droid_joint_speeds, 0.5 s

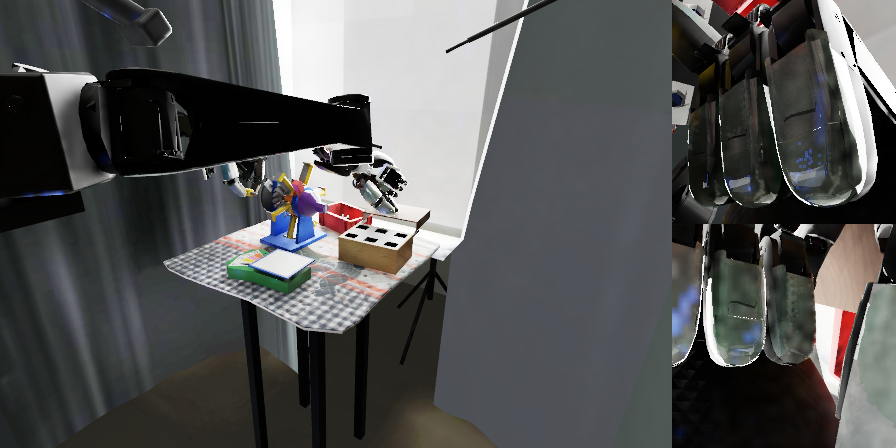R joints -11 -100 102 -68 -48 -29, 614 -145 95, 0 0 -100, -100 -10 0, 14, tips 52 93 64, 58 55 70, 21 78 1, 33 77 -15, 45 76 -30. L joints 15 -47 65 -17 9 65, 465 208 118, -13 -62 -77, 98 -19 -1, 15, tips 29 -100 67, 31 -62 74, 12 -85 1, 27 -83 -11, 43 -81 -24. Camera -200 -564 416, 75 55 -37, 59 -81 0

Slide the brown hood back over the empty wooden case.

[0.00, 0.00, 0.00, 0.00, 0.00, 0.00, 1.00, 0.000, 0.000, 0.000, 0.000, 0.000, 0.000, 0.000, 0.000, 0.000, 0.000, 0.000, 0.000, 0.000, 0.000, 0.000, -0.24, -0.04, -0.13, 1.64, 0.36, -1.67, 1.00, 0.000, 0.000, 0.000, 0.000, 0.000, 0.000, 0.000, 0.000, 0.000, 0.000, 0.000, 0.000, 0.000, 0.000, 0.000]
